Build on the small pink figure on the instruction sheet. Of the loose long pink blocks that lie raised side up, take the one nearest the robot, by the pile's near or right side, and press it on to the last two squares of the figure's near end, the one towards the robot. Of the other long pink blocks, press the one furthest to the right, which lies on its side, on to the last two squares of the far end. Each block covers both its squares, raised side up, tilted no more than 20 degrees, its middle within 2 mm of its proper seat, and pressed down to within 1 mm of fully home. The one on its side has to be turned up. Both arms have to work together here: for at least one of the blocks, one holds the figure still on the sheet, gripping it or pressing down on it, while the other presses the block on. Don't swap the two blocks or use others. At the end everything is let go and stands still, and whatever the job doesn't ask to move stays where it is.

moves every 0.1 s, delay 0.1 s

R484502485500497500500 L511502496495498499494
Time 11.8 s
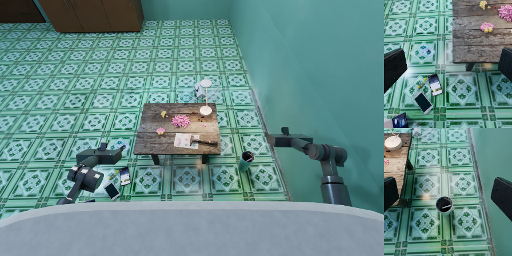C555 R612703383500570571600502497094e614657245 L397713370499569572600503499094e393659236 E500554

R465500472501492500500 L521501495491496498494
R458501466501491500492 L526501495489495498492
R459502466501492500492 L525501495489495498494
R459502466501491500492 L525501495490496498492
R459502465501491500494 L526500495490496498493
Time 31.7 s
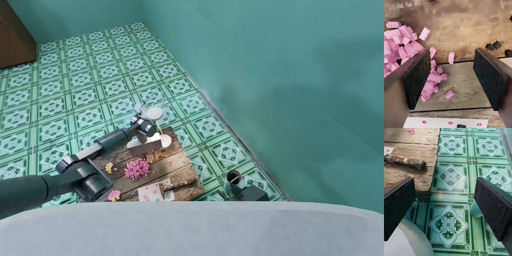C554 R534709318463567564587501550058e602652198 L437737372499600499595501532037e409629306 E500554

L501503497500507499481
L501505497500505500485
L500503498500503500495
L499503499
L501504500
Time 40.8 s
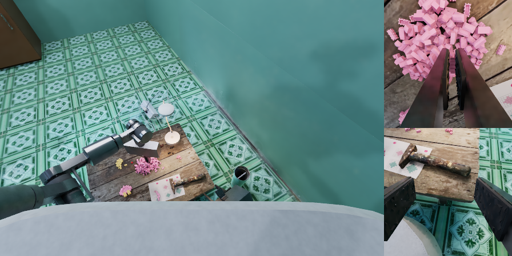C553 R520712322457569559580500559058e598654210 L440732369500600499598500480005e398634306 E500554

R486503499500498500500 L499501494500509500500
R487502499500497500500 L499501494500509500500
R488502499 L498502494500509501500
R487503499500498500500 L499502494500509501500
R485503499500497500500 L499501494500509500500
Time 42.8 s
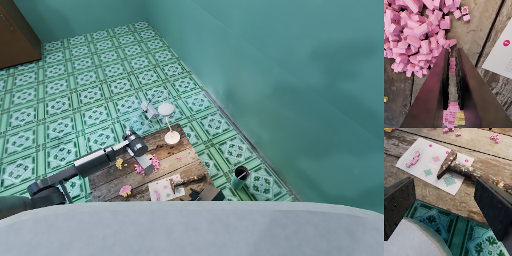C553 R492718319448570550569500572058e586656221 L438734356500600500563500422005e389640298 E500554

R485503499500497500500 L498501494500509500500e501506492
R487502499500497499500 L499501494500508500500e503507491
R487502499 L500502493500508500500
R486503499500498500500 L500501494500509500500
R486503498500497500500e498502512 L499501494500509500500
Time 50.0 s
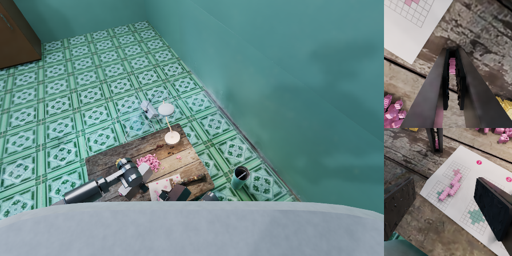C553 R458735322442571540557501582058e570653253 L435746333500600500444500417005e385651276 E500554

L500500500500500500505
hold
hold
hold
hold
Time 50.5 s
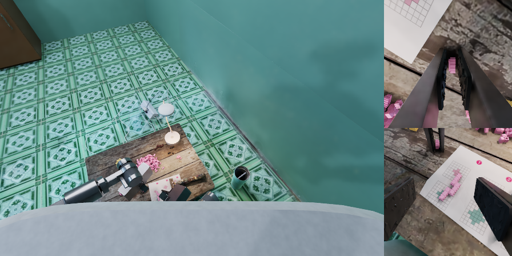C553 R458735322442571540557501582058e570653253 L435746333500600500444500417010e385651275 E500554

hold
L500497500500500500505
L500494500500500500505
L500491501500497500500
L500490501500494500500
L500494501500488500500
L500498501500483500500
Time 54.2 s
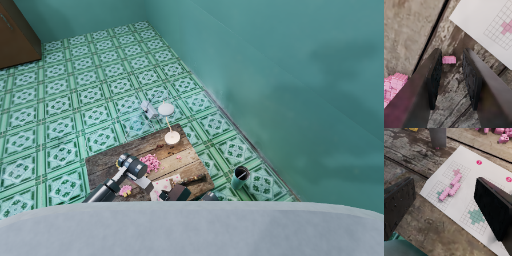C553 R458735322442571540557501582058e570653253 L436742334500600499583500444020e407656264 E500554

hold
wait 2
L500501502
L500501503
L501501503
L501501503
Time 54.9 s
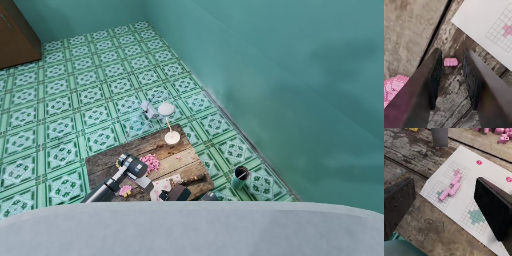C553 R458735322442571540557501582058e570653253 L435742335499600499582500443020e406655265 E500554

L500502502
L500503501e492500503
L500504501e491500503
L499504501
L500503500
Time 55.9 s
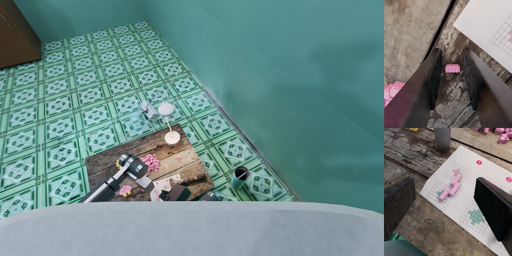C553 R458735322442571540557501582058e570653253 L436745336500600499582500443020e404655267 E500554

L501502500e493500502
L500502500e493500502
L499502500
L500502500
L500502500
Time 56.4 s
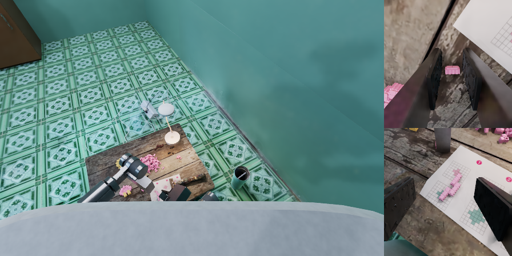C553 R458735322442571540557501582058e570653253 L436746336500600499583500444020e403655267 E500554

L500502499
L500502500
L500502500
L500500500
hold
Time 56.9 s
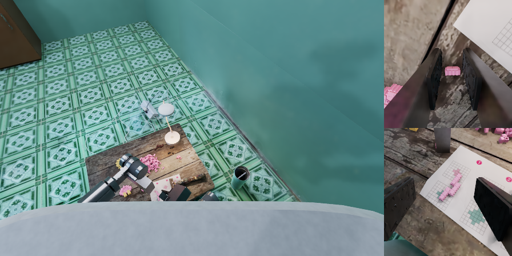C553 R458735322442571540557501582058e570653253 L436746336500600499583500444020e403655268 E500554

L500500499
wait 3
L500500500500500500495
L500500500500500500495
L500500500500500500493
L500500500500500500493
L500500500500500500495
L500501500500500500495
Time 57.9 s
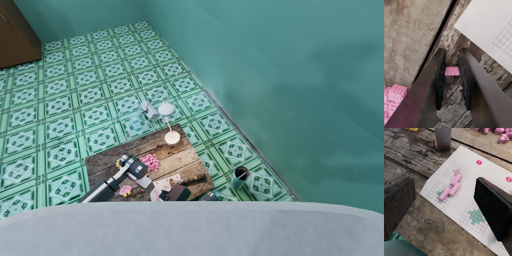C553 R458735322442571540557501582058e570653253 L436746336500600499582500443013e403655268 E500554

L500501500500500500495
L500500500500500500506
hold
hold
hold
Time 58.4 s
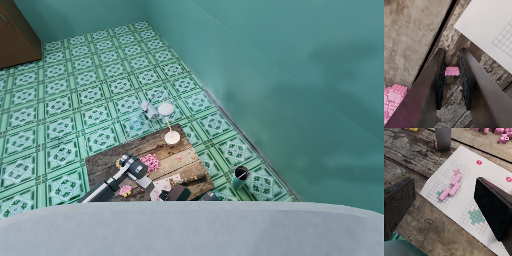C553 R458735322442571540557501582058e570653253 L436746336500600499582500443013e402655266 E500554

L500496500501500499500
L500491500502500499500
L499492499508500495500
L500494499513500491500
L498497496514500490500
L498496497514500490500
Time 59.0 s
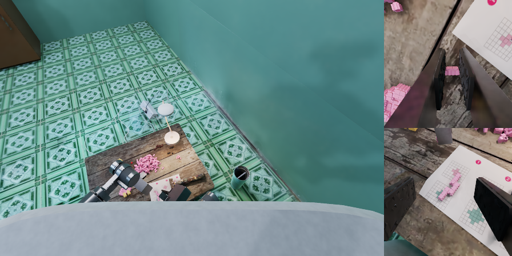C553 R458735322442571540557501582058e570653253 L436741337512598516582499443013e395657253 E500554

L497496496514500491500
L498497497514500491500
L499499497515500490500
L498499496515500490500
L498500496514500490500
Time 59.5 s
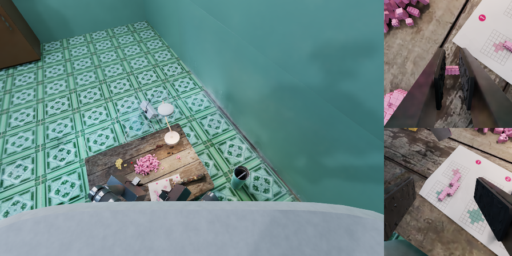C553 R458735322442571540557501582058e570653253 L436739336529586542582500443013e384656232 E500554

L498500497514500490500
L499499498514500490500
L498501497515500490500
L497502497515500490500
L498502497514500490500
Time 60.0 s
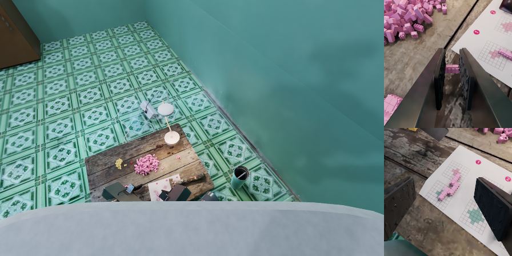C553 R458735322442571540557501582058e570653253 L435739336544563564583500444013e375653221 E500554

L499501499514500490500
L498503498514500490500
L498502499509500495500
L499502500
L500503500
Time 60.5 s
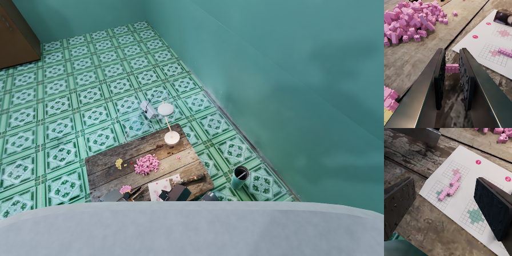C553 R458735322442571540557501582058e570653253 L434741334551545573582500443013e369651223 E500554

L500504500
L500504500
L500504500
L500503500
hold
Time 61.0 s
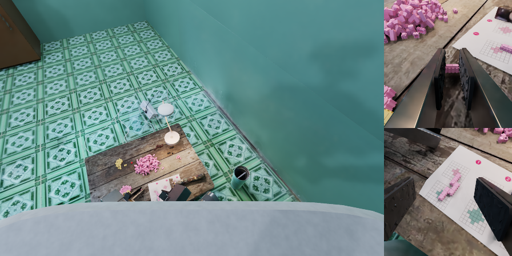C553 R458735322442571540557501582058e570653253 L434742334551545573582500443013e370651224 E500554

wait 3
L500501500
L500502500
L500502500
L500502500
L500503500
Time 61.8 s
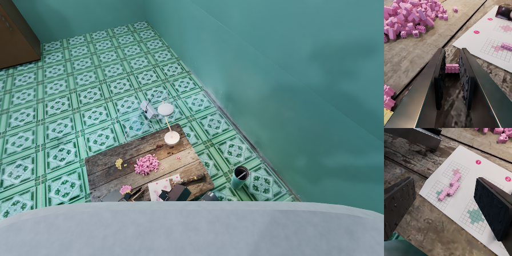C553 R458735322442571540557501582058e570653253 L434743334551545573582500443013e370652224 E500554

L500503500
L500502500
L500500500
hold
hold
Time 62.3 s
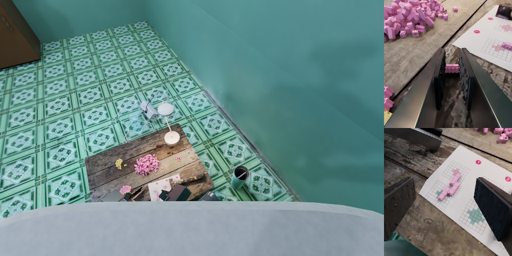C553 R458735322442571540557501582058e570653253 L435743335551545574582500443013e370652225 E500554

hold
hold
L500501500500500500514
hold
L500500500500500500492
L500500500500500500492
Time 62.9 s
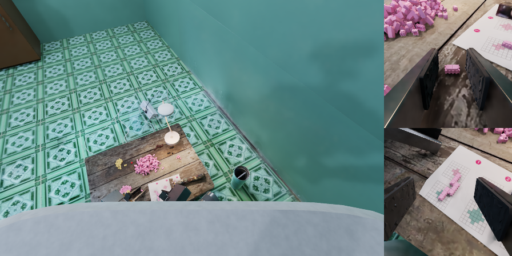C553 R458735322442571540557501582058e570653253 L434744334551545574582500443018e370652225 E500554

L500501500500500500494
L500501500500500500495
hold
hold
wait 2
L500500500500500500511
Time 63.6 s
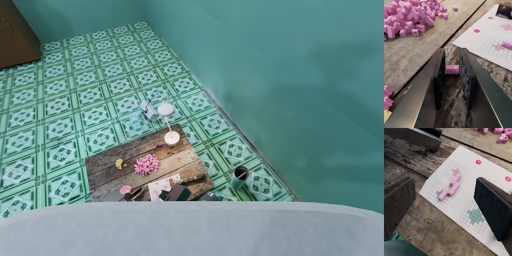C553 R458735322442571540557501582058e570653253 L434744334551545574582500443013e370652225 E500554

L500500500500500500511
hold
hold
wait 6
R500501500500499499493 L500495500496500503500
R499502501500499499493 L500489500492500505500
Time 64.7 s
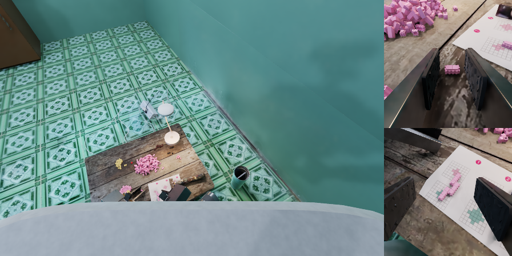C553 R458735322442571540557501582055e570653254 L435742335550548572582500443024e371652223 E500554

R499502501 L500486501491500505500
L499494499494500504500
R499501500500500500493 L499499498493494501500
R498502500500500500493 L499499499490488499500
R498502501500500500492 L500499500490486498500
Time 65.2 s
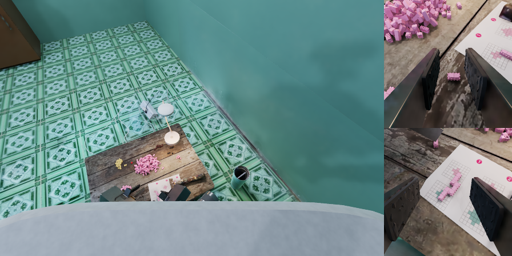C553 R458735322442571539557501582049e570653254 L434739335543560568586497448024e377652217 E500554

R498502501500500500493 L501500500490486498500
R498502500500500500491 L501500500489485498500
R498502500500500500493 L501499500489485497500
R498502501500500500491 L501500500490486498500
R498502501500500500493 L501500500490486498500
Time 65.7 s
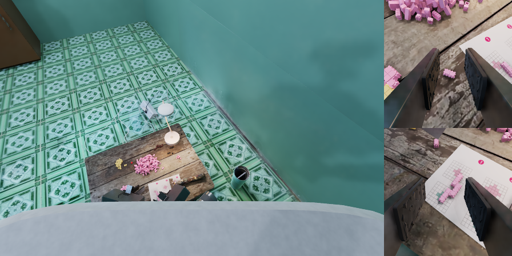C553 R457736323442571540557501582034e568652255 L434739334525573563596485478024e408653211 E500554

R498502500500500500491 L501499501490485498500
R498502500500500500493 L500499501490485498500e531498511
R498502501500500500491 L500499501489486498495e520500513
R498502501500500500493 L498500500490487499495
R498502500500500500491 L501499501490486498500
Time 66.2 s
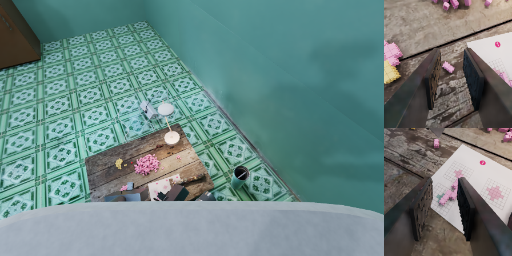C553 R456737323442571540557501582022e567652256 L433738334512584553598480509020e428652217 E500554

R499502500500500500493 L501499501489485498500e518499520
R498502500500499500492 L501499501490486498500e506502520
R498502500500499500493 L499500500490487498500
R498502501500500500494 L500499501490486498500
R499503501 L500499502490486498500e496505525
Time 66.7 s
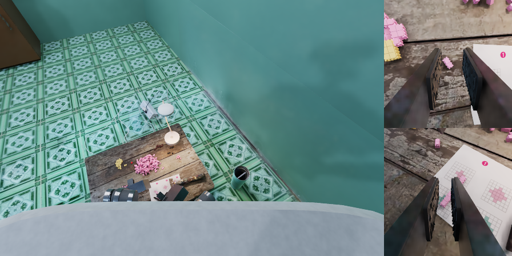C553 R455738323442571539557501582007e566651257 L433738334503593537590482540020e437651228 E500554

R499502500500500500494 L500499501490486498500e493505526
R499502500500500500495 L499499501489486499500
R499503501 L499500501489487499495
R499503500 L501499501490486498495e495502528
R499502500 L500499501490486498500e491502528
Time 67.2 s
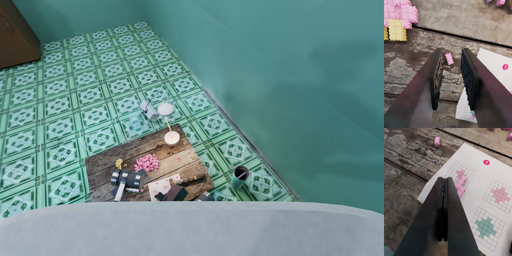C553 R455739323442571539557501582000e565651258 L434738334499599517574489566016e437652243 E500554

R500503500 L499500501490487498500
R500503500 L500500501490486498500
R500503500 L500500501489486498500e490499531
R500502500 L500501502494492499500e479505518
R500502500 L498503502
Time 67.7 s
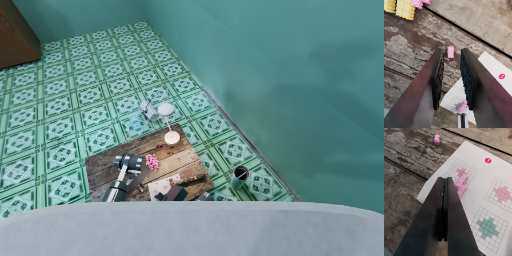C553 R455740323442571539557501582000e565650258 L433738335500600500557500582016e433652256 E500554

L500504500
R500502500 L500504500e481506502
L500503500e474507502
Re497500496 L498504500
Re497500496 L499504500
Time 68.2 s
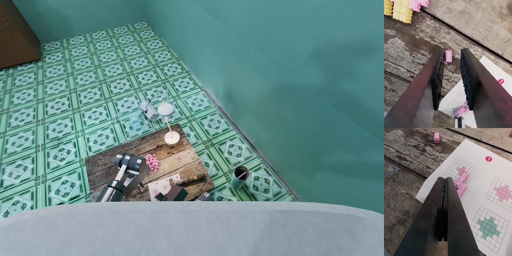C553 R455741324442571540556500583000e564650258 L433740334500600499557501582016e424654258 E500554

L499504500e481504503
R500502500 L500504500e475505504
R500502500 L499504500
L499504500
L500504500e485502504
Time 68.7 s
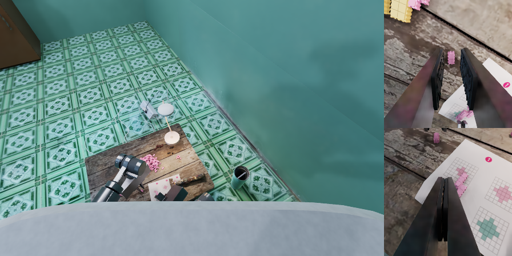C553 R455741324442571539557501582000e564650258 L433742334500600499557501582016e418655258 E500554

L500503500e481502505
L498502500
hold
hold
hold
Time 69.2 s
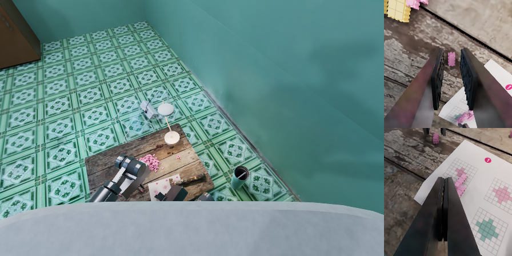C553 R455741324442571539557501582000e564650258 L433743334500600499557501582016e414656259 E500554

R500501500500500500508
R500503500
R500502500
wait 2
R500507500
R500509500
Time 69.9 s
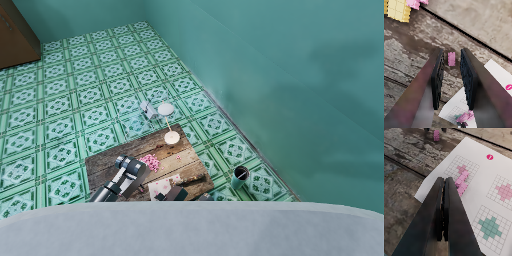C553 R455743323442571539557501582000e563650258 L433743334500600499557501582016e414656259 E500554

R500503500
R500501500
hold
R500501500
hold
hold
